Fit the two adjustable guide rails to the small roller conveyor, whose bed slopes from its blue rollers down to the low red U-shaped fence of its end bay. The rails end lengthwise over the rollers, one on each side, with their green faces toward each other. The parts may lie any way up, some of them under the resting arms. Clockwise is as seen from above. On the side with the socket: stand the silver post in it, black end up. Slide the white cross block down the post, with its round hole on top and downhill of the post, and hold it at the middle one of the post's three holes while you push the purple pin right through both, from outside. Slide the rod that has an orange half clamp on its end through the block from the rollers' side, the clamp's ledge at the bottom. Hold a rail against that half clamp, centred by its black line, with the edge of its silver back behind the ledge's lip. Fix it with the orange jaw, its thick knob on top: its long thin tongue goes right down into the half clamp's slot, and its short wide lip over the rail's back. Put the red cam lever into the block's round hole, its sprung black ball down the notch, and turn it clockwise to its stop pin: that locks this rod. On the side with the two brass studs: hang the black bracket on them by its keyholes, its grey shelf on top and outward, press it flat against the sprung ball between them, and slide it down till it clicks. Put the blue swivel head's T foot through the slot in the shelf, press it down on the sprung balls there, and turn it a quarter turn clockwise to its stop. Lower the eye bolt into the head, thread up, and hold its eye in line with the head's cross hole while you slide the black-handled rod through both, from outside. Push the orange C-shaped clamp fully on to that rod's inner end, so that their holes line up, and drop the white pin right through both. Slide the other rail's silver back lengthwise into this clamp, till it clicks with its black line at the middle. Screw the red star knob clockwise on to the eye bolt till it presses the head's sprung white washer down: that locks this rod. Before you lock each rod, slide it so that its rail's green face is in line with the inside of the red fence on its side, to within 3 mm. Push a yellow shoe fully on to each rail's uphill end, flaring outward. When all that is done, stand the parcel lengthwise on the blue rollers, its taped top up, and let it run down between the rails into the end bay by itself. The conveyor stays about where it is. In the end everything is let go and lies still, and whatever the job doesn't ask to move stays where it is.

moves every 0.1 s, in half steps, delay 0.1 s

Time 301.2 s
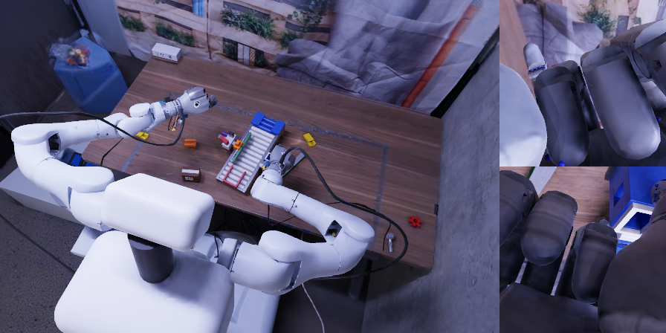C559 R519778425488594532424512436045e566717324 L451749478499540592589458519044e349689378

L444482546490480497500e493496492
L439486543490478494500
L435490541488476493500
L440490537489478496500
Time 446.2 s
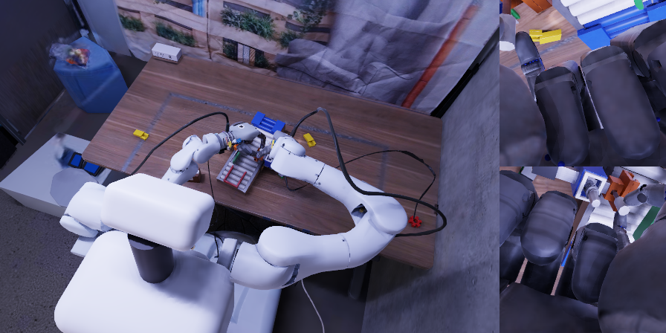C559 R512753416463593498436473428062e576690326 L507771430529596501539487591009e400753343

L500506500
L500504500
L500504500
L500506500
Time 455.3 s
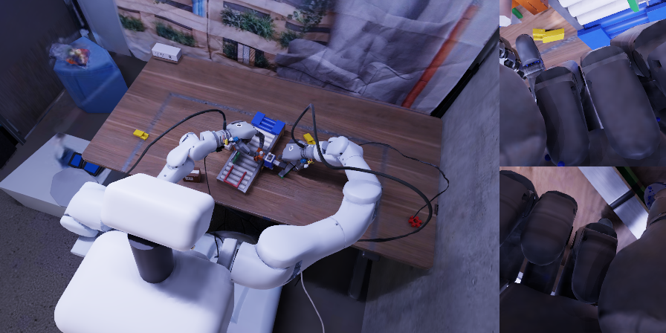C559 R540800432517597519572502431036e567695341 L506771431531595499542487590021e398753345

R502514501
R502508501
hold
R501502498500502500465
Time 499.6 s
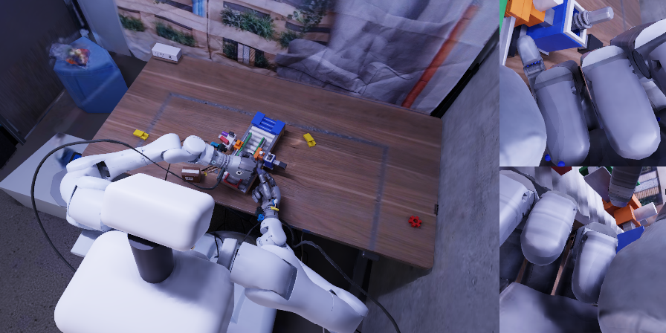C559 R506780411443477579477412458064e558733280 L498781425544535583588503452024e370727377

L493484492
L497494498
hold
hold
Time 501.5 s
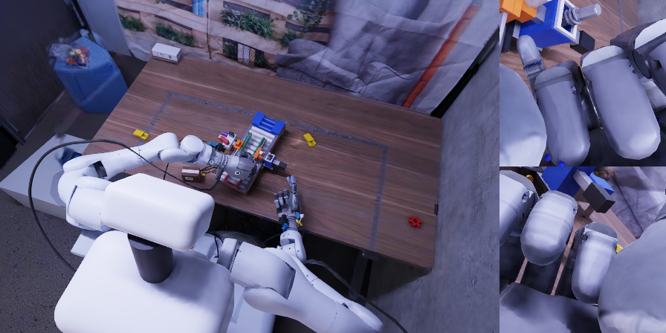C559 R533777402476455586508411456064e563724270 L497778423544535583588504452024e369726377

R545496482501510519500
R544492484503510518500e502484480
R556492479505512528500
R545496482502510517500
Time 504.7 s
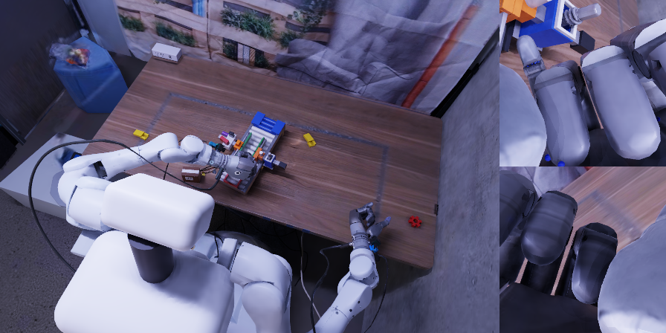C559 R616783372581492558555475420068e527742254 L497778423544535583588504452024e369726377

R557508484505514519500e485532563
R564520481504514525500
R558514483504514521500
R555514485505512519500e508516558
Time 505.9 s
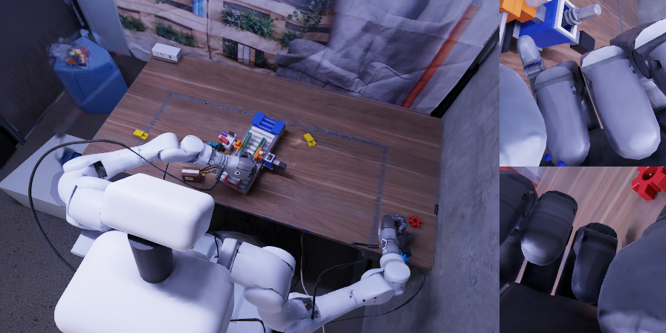C559 R640794365588521542543497410068e529751281 L497778423544535583588504452024e369726377

R515506495501502505500
R515506495501502505500e508500526
R516506493501504507500e506502529
R515500497501504505500
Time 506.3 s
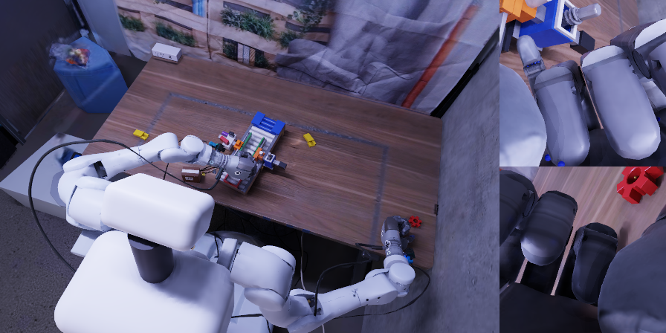C559 R642796363588524541543498410068e531751283 L497778423544535583588504452024e369726377

R510500499
R504502498
hold
hold
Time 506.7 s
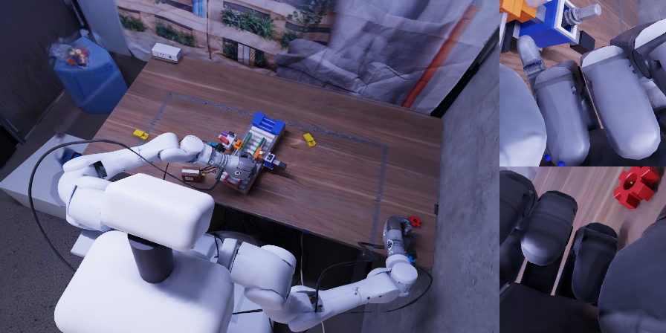C559 R644796363588526540541500409068e532750286 L497778423544535583588504452024e369726377

hold
R513498505
R524496514
R534490526503498499492
R535490531503496499492
R535494531501496498493
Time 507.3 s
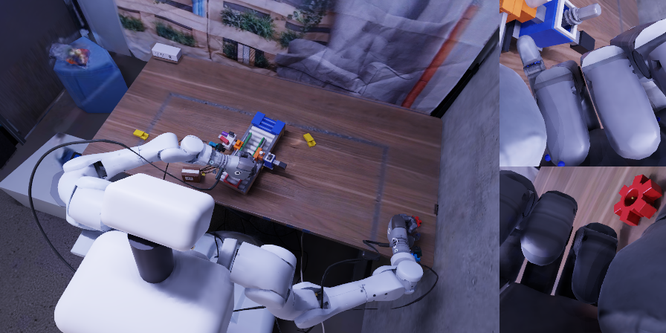C559 R649795366588526540541500409064e537749288 L497778423544535583588504452024e369726377

R535496531
R522512522e527486534
R511522513e516490528
R503522506
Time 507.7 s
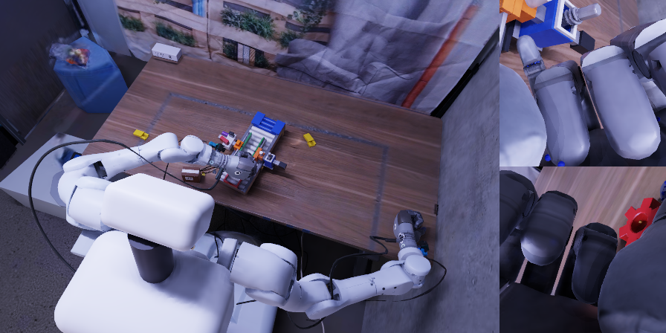C559 R655796370588525542543499410058e544746293 L497778423544535583588504452024e369726377

R502518501
R503512499
R502510501
R502504501
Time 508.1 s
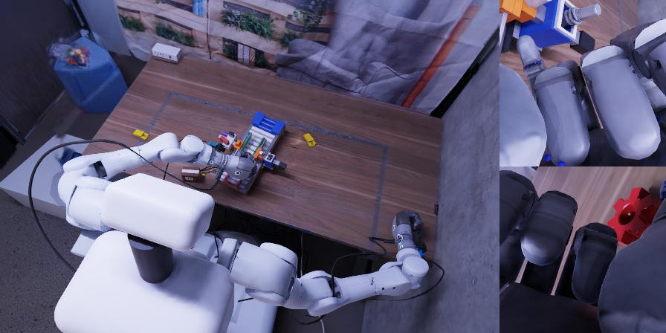C559 R655800370587525542543500410058e545745295 L497778423544535583588504452024e369726377

hold
R502498501500500500460
R501498503500500500460
R499500502500500500464
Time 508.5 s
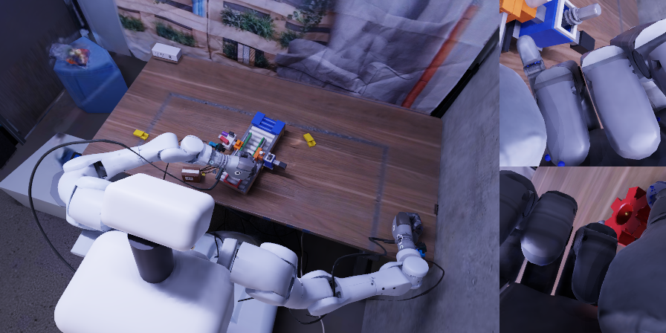C559 R655800370587525541543500410040e545745295 L497778423544535583588504452024e369726377

R499500502500500500464
R499500502500500500464
R499498502
R499494502
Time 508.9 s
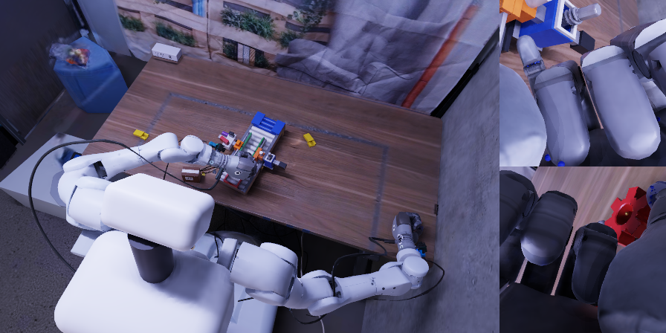C559 R655800370588525541543500410040e545745295 L497778423544535583588504452024e369726377

R499488502
R498486499
R498478499
R499474497
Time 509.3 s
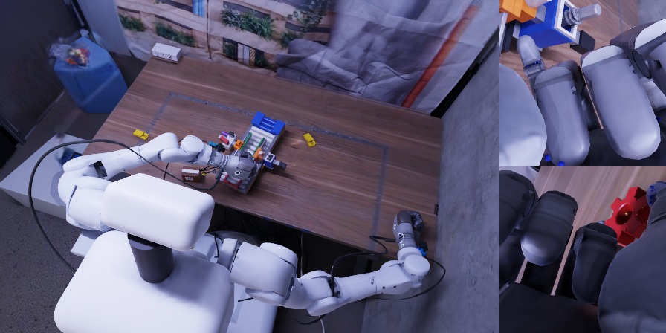C559 R655797371587525541543500410040e545745295 L497778423544535583588504452024e369726377

R499468497
R499468497
R498478499
R500492500
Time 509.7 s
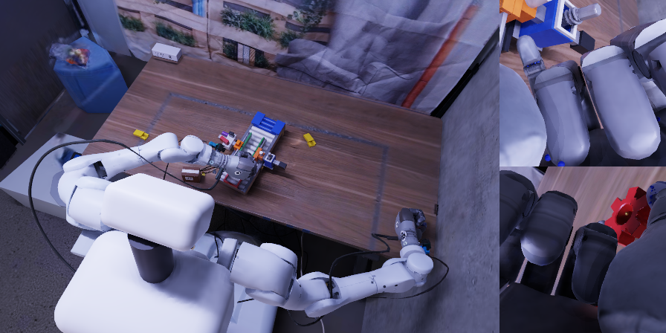C559 R655792371588525541543500410040e543746294 L497778423544535583588504452024e369726377

hold
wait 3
R479494509
R460488521
R441480519
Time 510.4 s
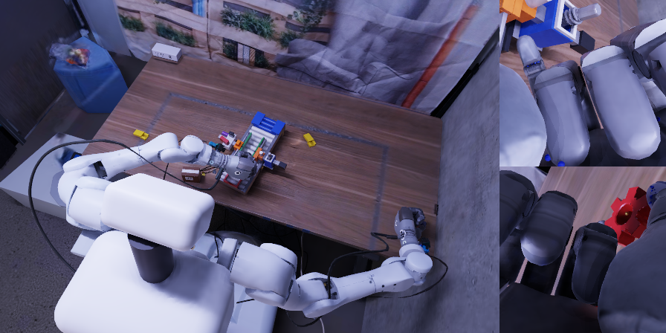C559 R653790372588525541543500409040e541747294 L497778423544535583588504452024e369726377

R433474512
R451480504
R453476489
R448470475e454512455
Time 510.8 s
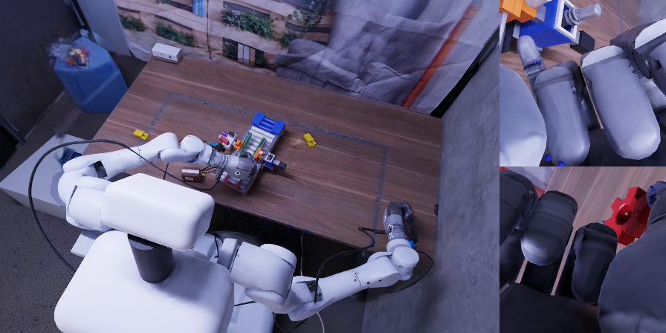C559 R642786374588525541543501409040e531751291 L497778423544535583588504452024e369726377

R439466470498500496490
R461482480
R456472489489500487490
R443454491479500476490
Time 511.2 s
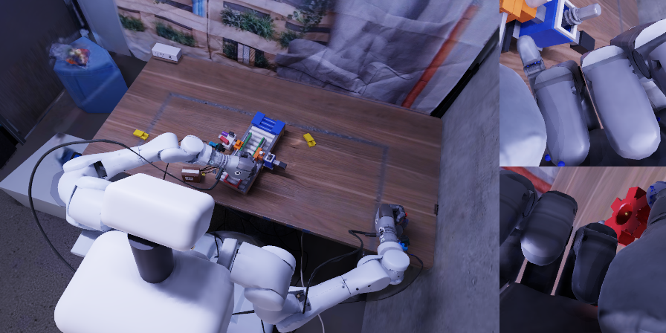C559 R633781369588524540542497409040e522753284 L497778423544535583588504452024e369726377

R434446499476500470490e456496436
R441450506476500470490e473490430
R445462508473498471490
R449462512476498470490
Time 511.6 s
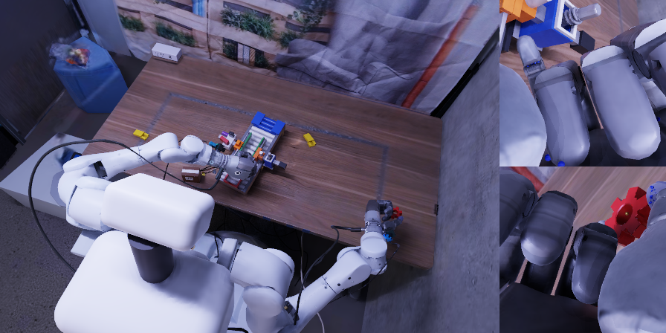C559 R624772368592514536538477410040e516753275 L497778423544535583588504452024e369726377

R451460518476498470490
R451462518475498472490e524484454
R452462519477498471490e538482457
R453466517476498470490
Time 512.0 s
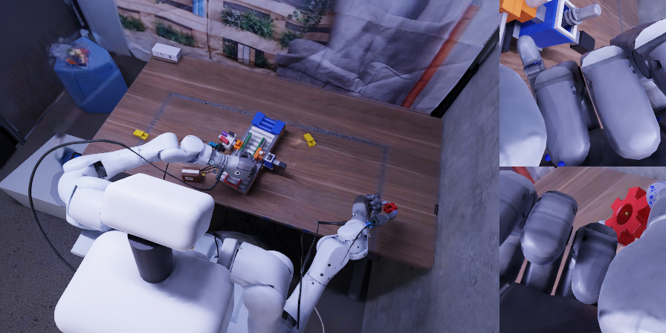C559 R617764369594500533529454416040e516751268 L497778423544535583588504452024e369726377

R454470520475498472490
R454466524475498472490
R456470525476496473490
R455470527476496473490
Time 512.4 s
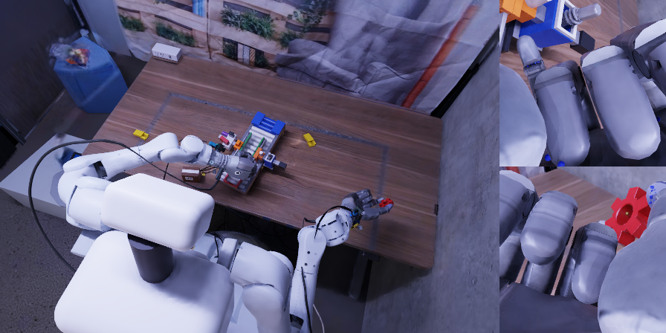C559 R611757370593485533515434427040e524748265 L497778423544535583588504452024e369726377

R458474525476498470490e548494525
R459476527476498470490
R458482525476498473490
R461480524476498473490e419534530
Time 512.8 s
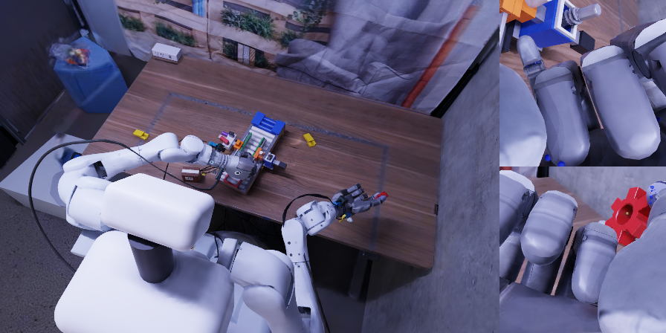C559 R603749373588470537497419441040e531748270 L497778423544535583588504452024e369726377

R465482521477498471490e364542524
R468502507476502477490
R474492506476502473490
R470490513477500471490
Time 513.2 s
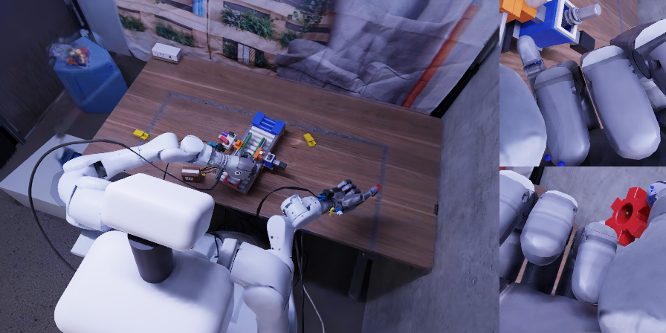C559 R597744376580458543478413455040e516753275 L497778423544535583588504452024e369726377

R469492514476500470490e447504509
R469492517476498470490e439504509
R472496512476500473490
R476494509477502471490
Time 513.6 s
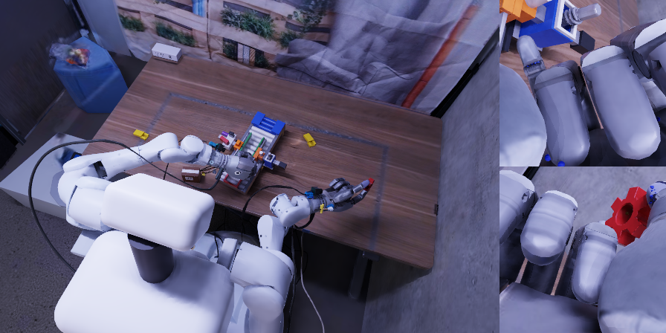C559 R591740379569449551459414470040e507753277 L497778423544535583588504452024e369726377

R472494512477500471490e459498504
R470494515477498471490e450496504
R476498509477500471490
R479498509477500468490
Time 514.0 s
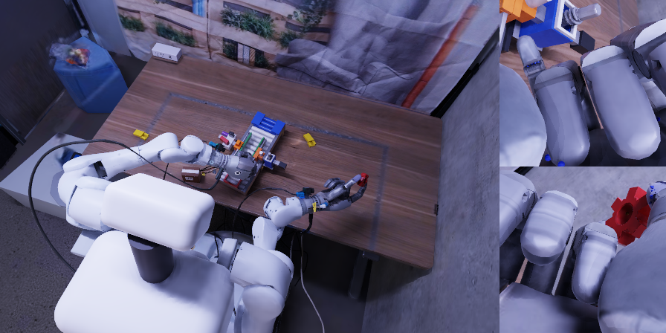C559 R585738382557443560440422483040e500753277 L497778423544535583588504452024e369726377

R478498510477498468490e468496500
R476496509477498468490e470496499
R480504507477500471490
R481502510478500469490
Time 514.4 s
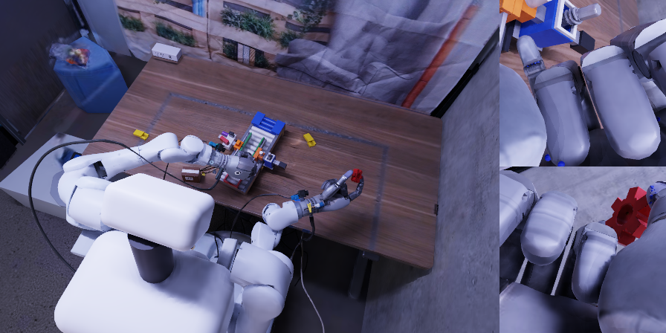C559 R580736384543442570424436493040e497752277 L497778423544535583588504452024e369726377

R478498510478498467490
R478498510477498468490e493498496
R481500510478498469490e485498498
R482504508478500469490
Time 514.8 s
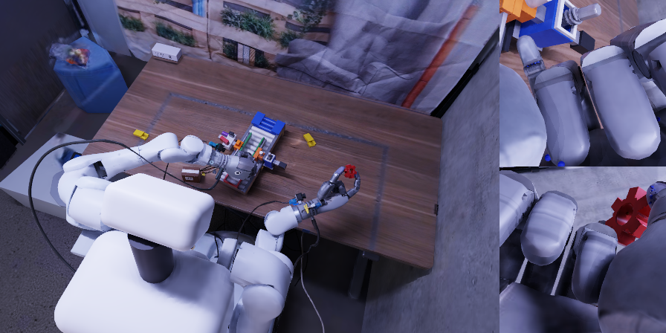C559 R575735387528446579411455501040e498752276 L497778423544535583588504452024e369726377

R492504502488500481490
R492502502489500482490
R488498505489500480490
R490500506487500479490e493500501
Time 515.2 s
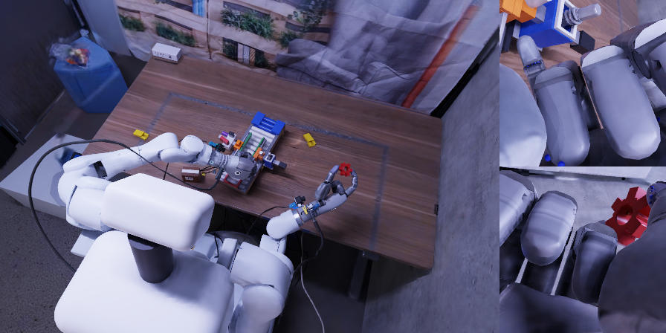C559 R572735388520450584405468504040e498752275 L497778423544535583588504452024e369726377

R490498506488500481490e489498503
R492500502489500482490
R491502504488500481490
R491502504491500483490
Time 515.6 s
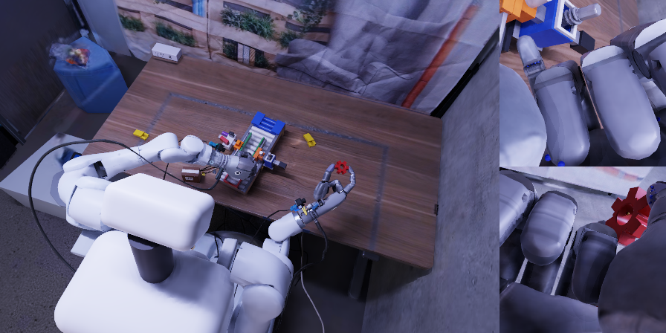C559 R570735389513455588402482506040e498752275 L497778423544535583588504452024e369726377

R497502501495500493490
Re492500502
Re491500504
R501496498
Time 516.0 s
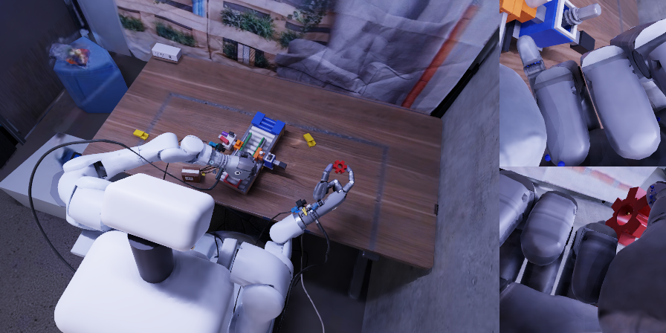C559 R569736390510458590401489506040e498752275 L497778423544535583588504452024e369726377

R499496497
hold
R490498506493500484490
R481496510485500470490
R482498511482500467490
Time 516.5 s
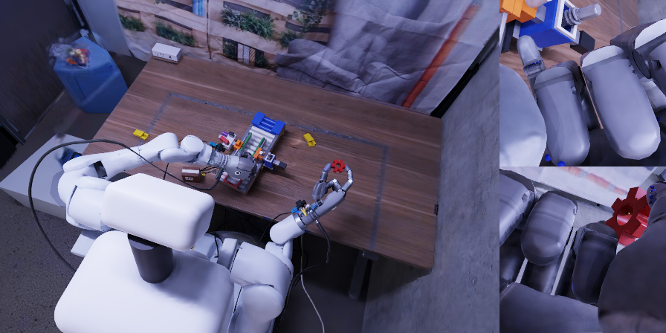C559 R567735391507461592400496506040e499752274 L497778423544535583588504452024e369726377

R483500509482500467490
R483502509483500465490e506500501
R485502510483500465490e502500504
R488502509483502465490
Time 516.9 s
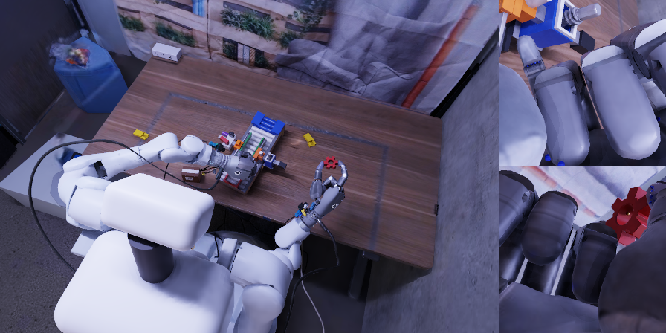C559 R563735393499471596402519504040e502752273 L497778423544535583588504452024e369726377

R486500508483502465490
R486500508485502466490
R485498510486502464490
R485500510487502463490e511500501
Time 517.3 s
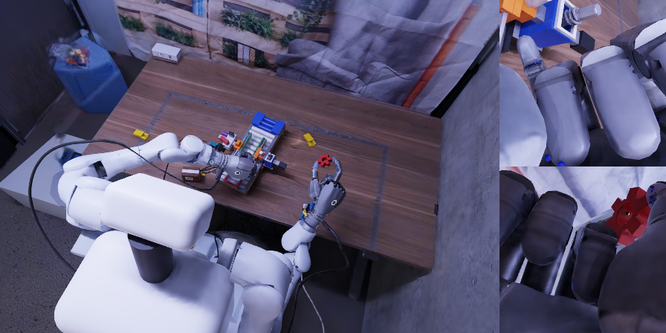C559 R559736395494483598409542502040e505752273 L497778423544535583588504452024e369726377

R485498510487500463490e508502502
R488498509488502465490
R486498508489502464490
R485498510490500462490
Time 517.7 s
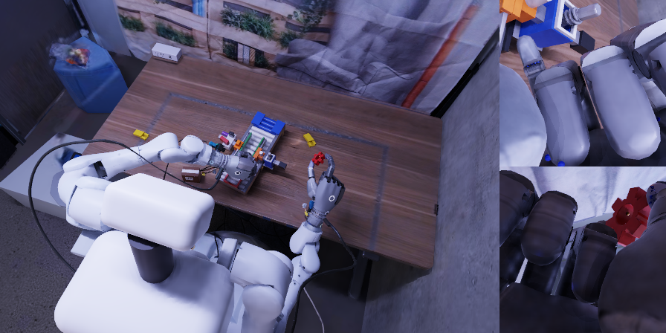C559 R554737398492497600426567496040e508752272 L497778423544535583588504452024e369726377

R487500511490500462490
R487500511490502462490e516500500
R485500510491502463490e513500501
R488498509493500464490
